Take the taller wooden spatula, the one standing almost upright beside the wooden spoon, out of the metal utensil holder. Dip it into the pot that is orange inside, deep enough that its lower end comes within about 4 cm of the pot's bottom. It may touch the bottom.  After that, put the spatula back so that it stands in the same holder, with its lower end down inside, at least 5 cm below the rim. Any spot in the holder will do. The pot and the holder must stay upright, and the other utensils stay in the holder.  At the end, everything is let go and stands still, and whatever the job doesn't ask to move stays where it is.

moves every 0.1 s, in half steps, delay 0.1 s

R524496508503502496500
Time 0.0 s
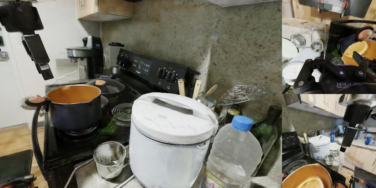C523 R437534341517598506434507575088e332479261

R550490517505502493500
R577486525508504489494
R595484527508506489494
R606484525508508489500
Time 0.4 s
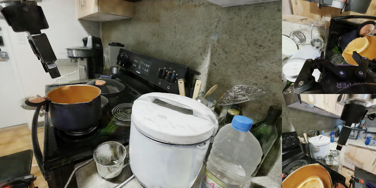C523 R442532344521597510435506575085e334477262

R612482524507508487495
R613482526507506487495
R613482526506506486500
R584486517503504489500
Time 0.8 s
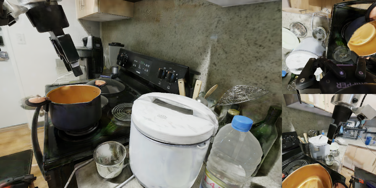C523 R456530349527595514438506578077e341472268

R584488517503504489495
R588486517505504488495
R599484520506506486500
R579490513503504489500
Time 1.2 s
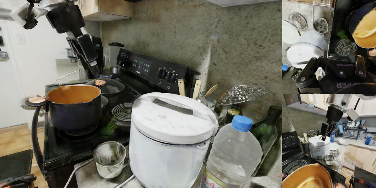C523 R467529353532593518440506580072e347468273

R583492515503506489494
R589492519504506486494
R602490521506506486495
R610494524506508486495
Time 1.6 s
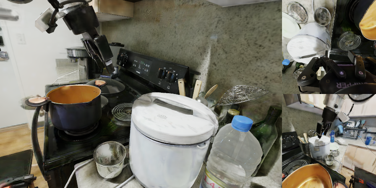C523 R477528356538590520441506581066e353465277

R612496524506508486495
R614498528506508486500
R614500528506508486494
R614498528506508486494
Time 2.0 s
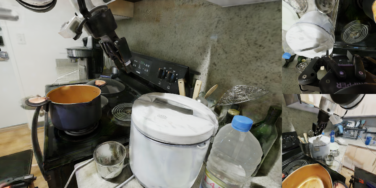C523 R491527361544587523444507583060e362463283

R614498528505508484500
R585498519503506489500
R585498519503506489495
R588496521504508486495
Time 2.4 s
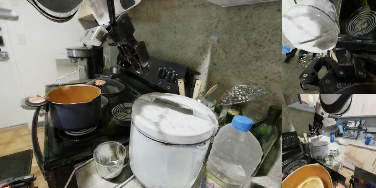C523 R505527365550583525447507584054e372461288

R599494525505508484500
R577498518505506488500
R583502520505506488495
R589500523504506486495
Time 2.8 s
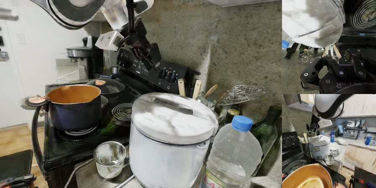C523 R515527368555579526449508586049e380462293

R600498526506508486500
R606498530506508486500
R604500529506506486500
R594500527506506486500
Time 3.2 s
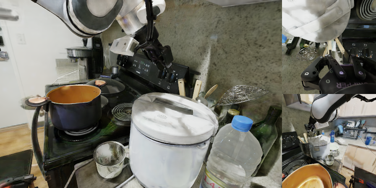C523 R527527372561575527452508587044e388463297

R582500522505504488500
R563498517504504491500
R552496513503504492500
R545496508503504492500
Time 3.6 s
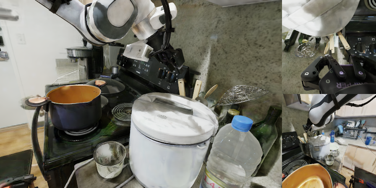C523 R537527375565571528454508588044e397465301

R540496506501504493500
R536498504501502493500
R533498503502502495500
R533498503502502495500
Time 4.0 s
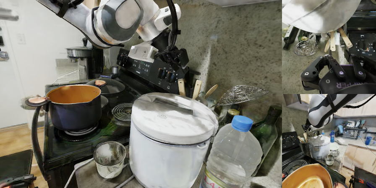C523 R541527377567569528455508589044e400467302

R532500501502502495500
R530500500502502495500
R522500500
R517500498
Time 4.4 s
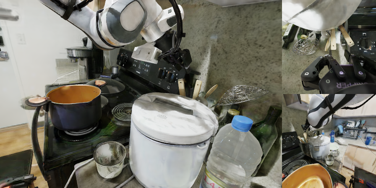C523 R544527378568568528455508589044e402467303

R513500495
R511498494
R511498494
R509500495
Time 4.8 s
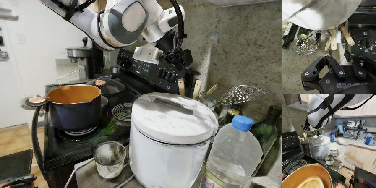C523 R545527378568567528455508589044e403468303

R505502497
hold
hold
hold
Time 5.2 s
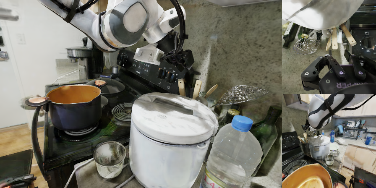C523 R546527377569567528456509589044e404468304

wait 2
R519514510
R541528521
R562546531
R574556538
R573556536
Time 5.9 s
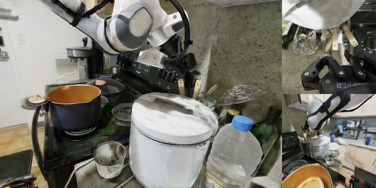C523 R550530379569567528456509589044e408470306

R568550534
R558538528499502498500
R547528525
R535518520
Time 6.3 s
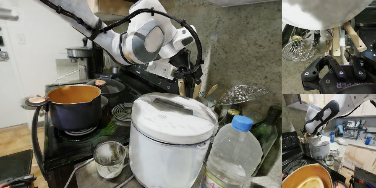C523 R559539383569567527456509589044e417477310

R528514519
R522512516
R518512513
R517512511
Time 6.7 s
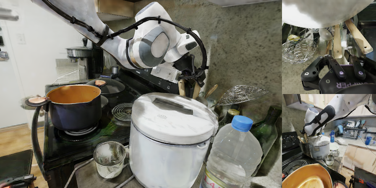C523 R563541385569567527457509590044e421480312

R515514510
R515514510
R512512510
R509508509500500500460
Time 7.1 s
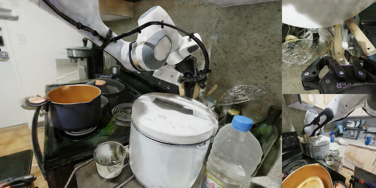C523 R566543386569567527457509590044e423482313

R506504506500500500460
R503500505500500500460
R500498504500500500469
R500498504500500500476
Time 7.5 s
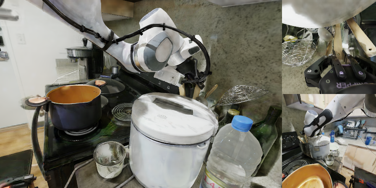C523 R567544386569567527457509590025e424483314

R500500504500500500476
R499500503500500500476
hold
hold
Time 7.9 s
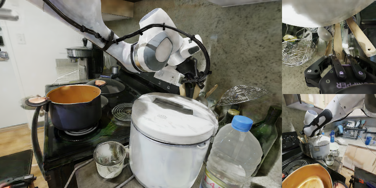C523 R567544386570567527457509590024e424483314

hold
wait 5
R492474497504500498490
R486446496504500495490
R473412492509498491490
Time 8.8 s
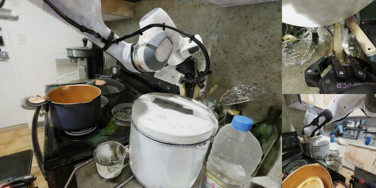C523 R567543387570566527457509590024e423483314

R459386487510498488490
R441376483512498485490
R426378480514498484490
R415384477516498483490
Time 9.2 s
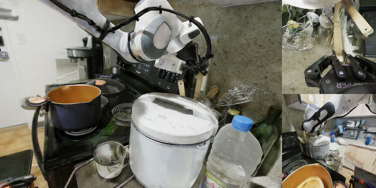C523 R566527387575559531457507590024e419479312

R409390473517498482490
R407396470517498480490
R407400465515498481490
R403396458515498481490
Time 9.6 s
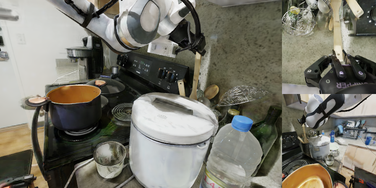C523 R558508385581546537457503590024e409472307

R401390453515498481490
R384396448512498485490
R372404446508496489490
R383438458503496496490
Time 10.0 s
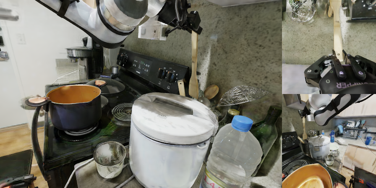C523 R547490380585533540457500590024e399466301

R400470474
R421498487496494505490
R441514491494496506490
R453516493492496506490
